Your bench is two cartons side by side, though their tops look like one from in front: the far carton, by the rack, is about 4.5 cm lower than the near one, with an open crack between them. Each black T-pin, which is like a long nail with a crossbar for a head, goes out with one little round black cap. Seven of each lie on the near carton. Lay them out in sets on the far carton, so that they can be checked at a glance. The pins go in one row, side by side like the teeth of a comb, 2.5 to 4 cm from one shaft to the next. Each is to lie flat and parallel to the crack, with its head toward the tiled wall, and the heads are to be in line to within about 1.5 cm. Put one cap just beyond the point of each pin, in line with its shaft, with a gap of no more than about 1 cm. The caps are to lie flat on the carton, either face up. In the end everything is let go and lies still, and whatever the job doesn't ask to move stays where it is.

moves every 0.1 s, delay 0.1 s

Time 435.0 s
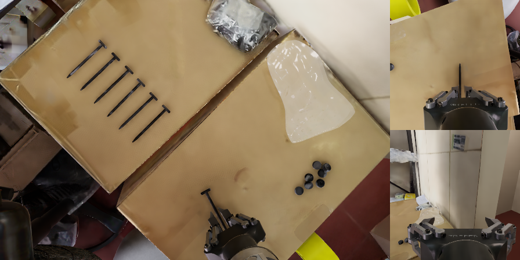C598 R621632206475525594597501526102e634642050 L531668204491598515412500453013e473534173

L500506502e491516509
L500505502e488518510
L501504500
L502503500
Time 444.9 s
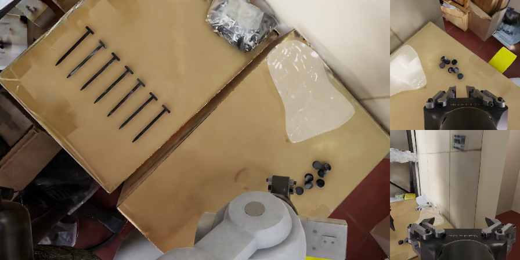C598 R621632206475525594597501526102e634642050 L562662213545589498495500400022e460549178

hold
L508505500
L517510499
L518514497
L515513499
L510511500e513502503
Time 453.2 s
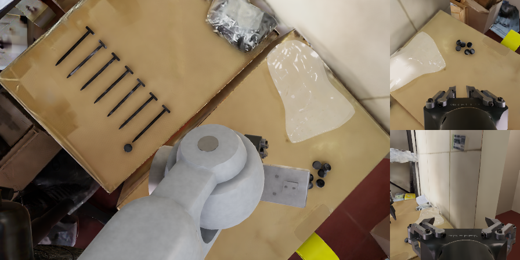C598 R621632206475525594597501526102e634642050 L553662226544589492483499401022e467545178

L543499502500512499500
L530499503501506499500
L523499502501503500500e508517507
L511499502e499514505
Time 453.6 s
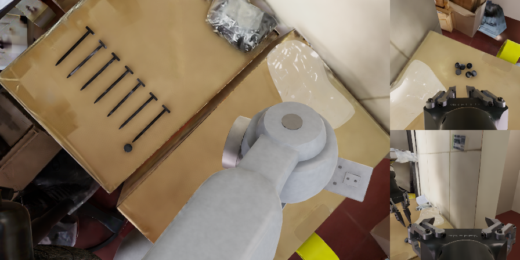C598 R621632206475525594597501526102e634642050 L569662226542589486469500405022e479552182

L506498500
L498499502
L498499501
hold
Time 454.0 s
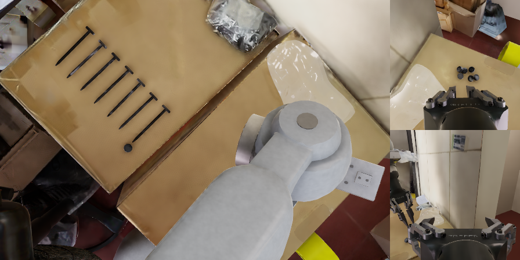C598 R621632206475525594597501526102e634642050 L571662226543589486468500405022e479555183

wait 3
L508505498
L516510495
L519513493e505518506
L515513493e500521506
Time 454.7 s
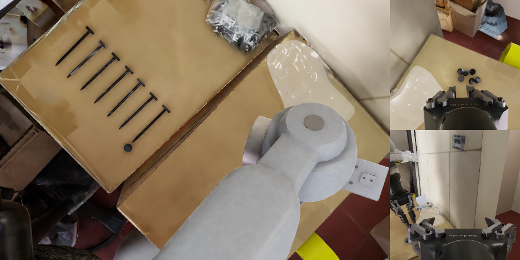C598 R621632206475525594597501526102e634642050 L574665225542590486468500405022e480557184

L511511496
L507509499
L505507500
L504506499e496514503
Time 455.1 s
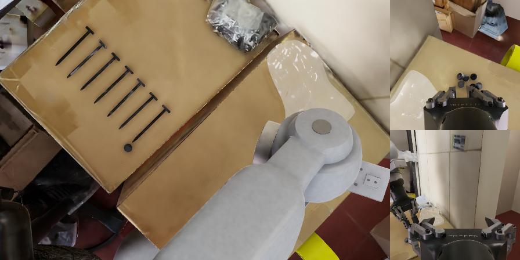C598 R621632206475525594597501526102e634642050 L577668224543589485468500405022e480562186

L503505499e493515503
L504503497
L503502498
L502502499
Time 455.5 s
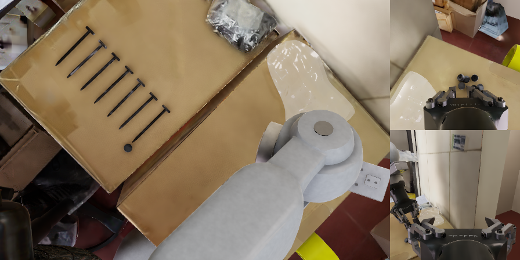C598 R621632206475525594597501526102e634642050 L578670224543589486468500405022e479566186

L501502499e495510502
L501502499e494512502
L501502498499500499478
L501502498499500499478
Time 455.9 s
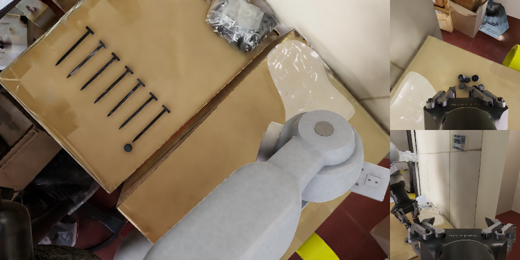C598 R621632206475525594597501526102e634642050 L579670224543589486468500405018e478569187

L500502499500500500486
L500502500500500500487
L500502500500500500487
L500498499
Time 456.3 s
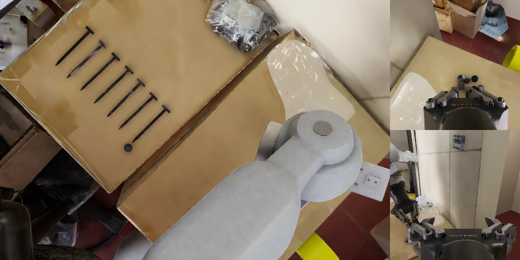C598 R621632206475525594597501526102e634642050 L579670224543589485468500405014e478569187

L500494499
L500485499
L500476501
L501473502
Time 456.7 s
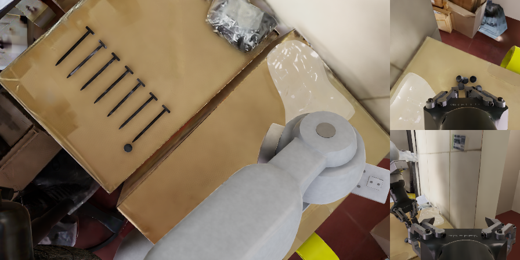C598 R621632206475525594597501526102e634642050 L579668223543589485468499405014e478568187

L501476501e494494498
L501485500e495499499
L501492500
L500498500
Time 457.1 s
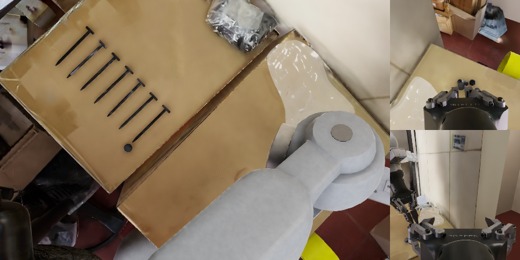C598 R621632206475525594597501526102e634642050 L579661224543589485468500405014e476565186

L500498500
L500497500
L500497501
L500498501
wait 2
L488499502500499500490
L476500504500497500490
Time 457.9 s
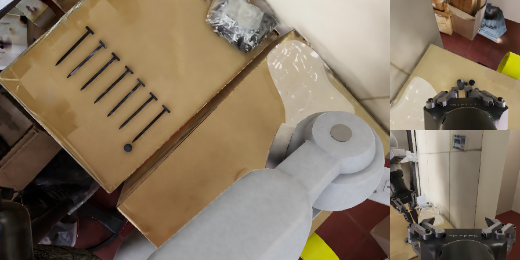C598 R621632206475525594597501526102e634642050 L578660224543589485468499405014e474565186

L459501507500490500490
L449503506500485500490
L440503505500481500490
L439503503500480501490
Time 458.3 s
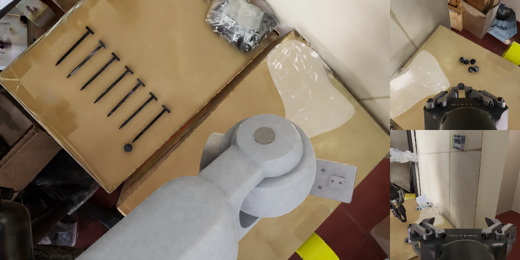C598 R621632206475525594597501526102e634642050 L560660228545589494486500401014e458564182

L437503503499479501490e448488474
L438503503499478500490e453486471
L435504505500478501490
L436505504500478500490
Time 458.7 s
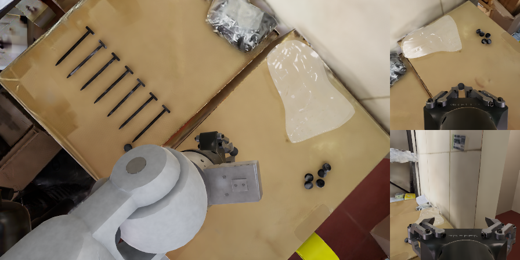C598 R621632206475525594597501526102e634642050 L534661232545589508518500402014e436561172

L438503505500478500490
L437503505499478500490e468490467
L439507506499478500490e475488470
L436513508500478501490
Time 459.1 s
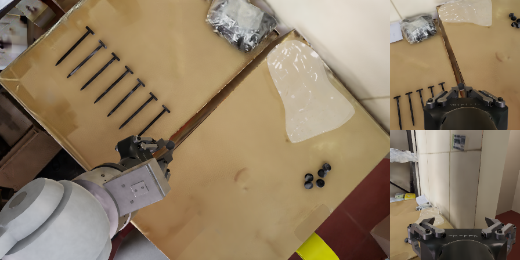C598 R621632206475525594597501526102e634642050 L508662235540589522549500413014e420561159

L447528504500481501490
L459538503500484500490
L478540498499492500490e503499504
L489535498499497500490e511491512
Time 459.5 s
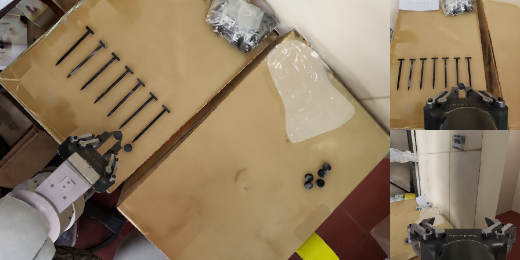C598 R621632206475525594597501526102e634642050 L488675238534589532570499428014e413564152

L495522501
L496517501
L499512500
L499508499e511489509
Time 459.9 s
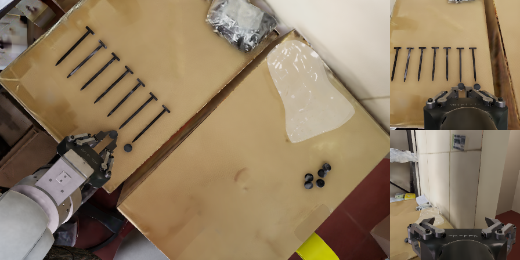C598 R621632206475525594597501526102e634642050 L487681238533589532570500429014e416562155

L499504500e510488507
L498502501
L499502500
hold
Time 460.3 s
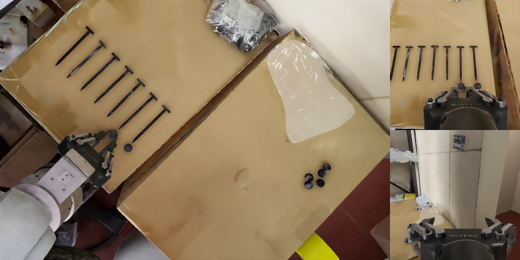C598 R621632206475525594597501526102e634642050 L487682238533589532570500429014e418560156

L500502499
L500502499
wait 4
L499500500500500500514
L499500500500500500510
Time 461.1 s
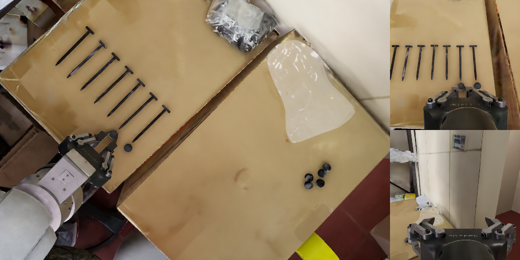C598 R621632206475525594597501526102e634642050 L487682238533589532570500428014e418560156

L500500500500500500507
hold
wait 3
L500486500
L501473500
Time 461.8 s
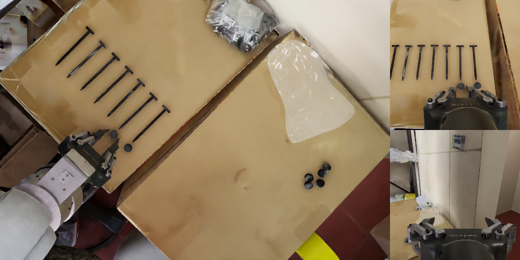C598 R621632206475525594597501526102e634642050 L487682238532589532570500429022e418559156

L515456497500498500500
L526449491499496501500e512463494
L547458485499496501500e525460505
L556474480499496502500
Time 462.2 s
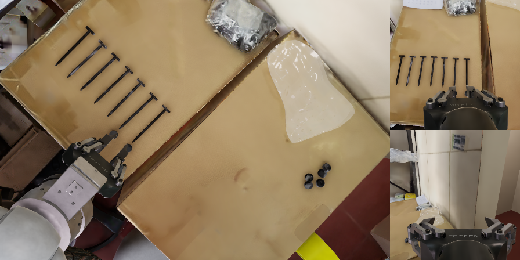C598 R621632206475525594597501526102e634642050 L494666237530590533574500433022e421550154

L563492473497496502500
L566496476498496502500e550475526
L566501476498496502500e558475527
L563501476498495502500
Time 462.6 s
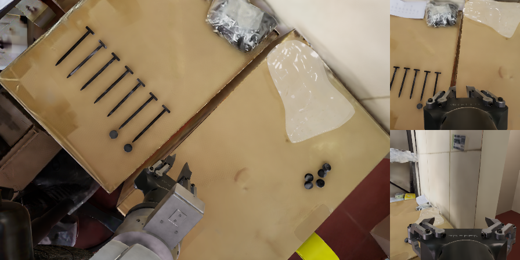C598 R621632206475525594597501526102e634642050 L519662228525591532579499439022e437540163

L563500477498495502500
L565501476498495502500
L565500479498495501500
L565500480498495501500e545518522
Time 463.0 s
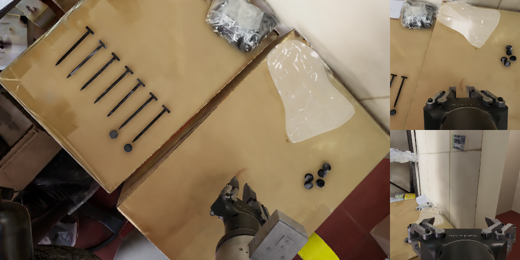C598 R621632206475525594597501526102e634642050 L544662218520593530585500447022e460537172

L558499483499495501500e534527522
L554499483499496500500
L539498489
L529500491e508531513
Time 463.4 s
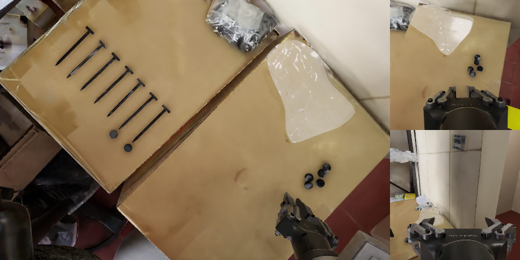C598 R621632206475525594597501526102e634642050 L566662211516594530588501452022e474546180

L514499497e502517507
L506500498
hold
hold
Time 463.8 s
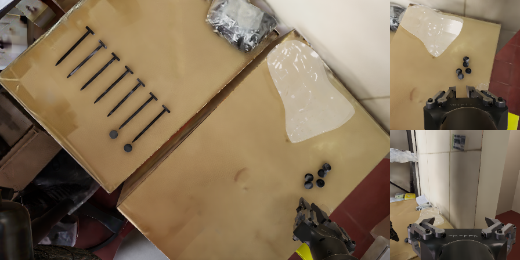C598 R621632206475525594597501526102e634642050 L571663209516594530588500452022e476554183

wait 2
L505503507
L508507513
L508511513e500529509
L505512510e495536510
L503511504
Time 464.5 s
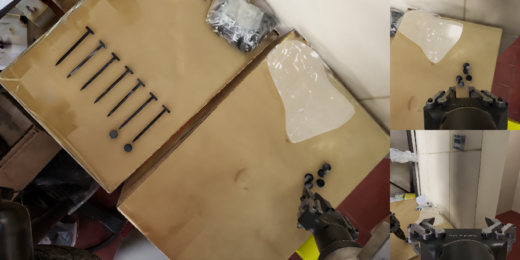C598 R621632206475525594597501526102e634642050 L573665214516594531588501452022e477559185

L502508504
L501506503e494524504
L501506501e492530504
L501505499
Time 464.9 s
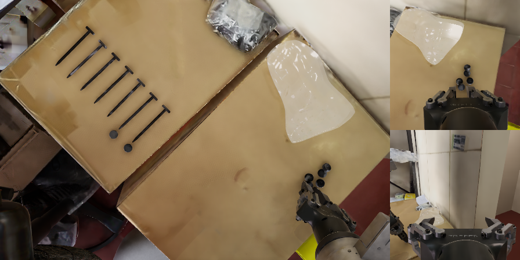C598 R621632206475525594597501526102e634642050 L574668215516594531588501452022e476568187

L501502501
L500501501
L500502501e496514501
Le495516501
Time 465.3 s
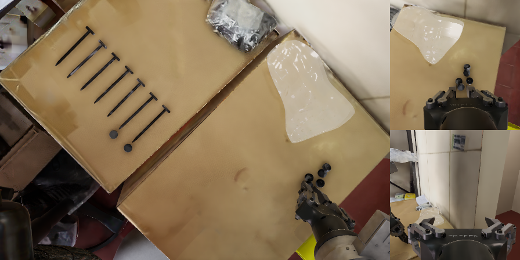C598 R621632206475525594597501526102e634642050 L574669215516594530588500452022e475572187

L500502499
L500500500499499499478
L499500501500500500478
L499500501500500500486
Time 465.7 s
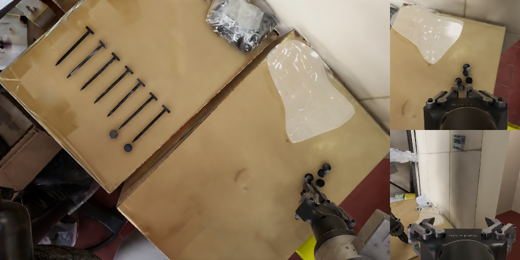C598 R621632206475525594597501526102e634642050 L575670215516594530588500452014e474576187

L500500500500500500486
L500501500500500500486
L500497500
L500493500
L500485500
L500478500
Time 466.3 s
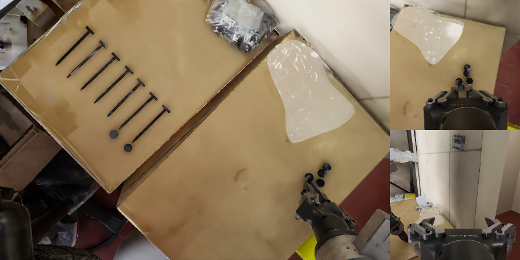C598 R621632206475525594597501526102e634642050 L574668215516594530588500452014e474575187

L500476500
L500478500
L500487500e498499500
L500495500e498504500
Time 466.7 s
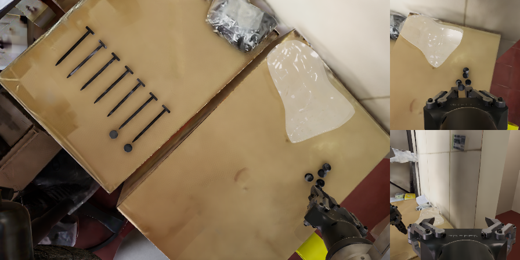C598 R621632206475525594597501526102e634642050 L574660215516594530588500452014e473571187

hold
hold
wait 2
L488501504
L475501508
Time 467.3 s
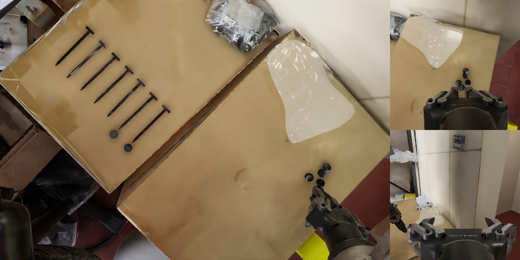C598 R621632206475525594597501526102e634642050 L574659216516594530588500452014e471572187

L458502513499502500490
L447504514498505501490
L439503518498505501490
L439503517497506501490e457469479
